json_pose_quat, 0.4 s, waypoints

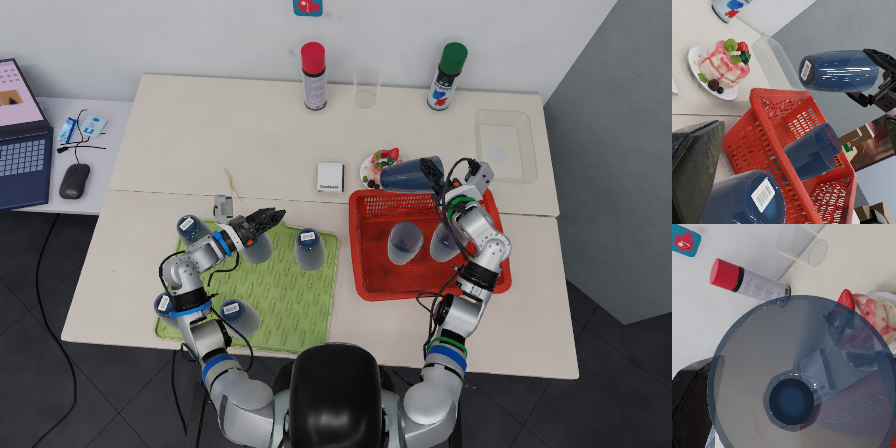R 473 -186 239, 87 33 -37, -13 -56 -82, 76. L 389 139 206, 61 -79 -7, -43 -41 81, 81. Camera 20 8 1015, 39 0 -92, 2 -100 0
{"right": {"position": [0.473, -0.186, 0.239], "rotation": [0.371, -0.775, 0.286, -0.424], "gripper": 0.076}, "left": {"position": [0.389, 0.139, 0.206], "rotation": [0.545, 0.731, 0.011, 0.411], "gripper": 0.081}}

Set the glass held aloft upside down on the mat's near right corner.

{"right": {"position": [0.478, -0.103, 0.243], "rotation": [0.553, -0.683, 0.276, -0.390], "gripper": 0.060}, "left": {"position": [0.438, 0.100, 0.234], "rotation": [0.634, 0.668, 0.141, 0.362], "gripper": 0.082}}
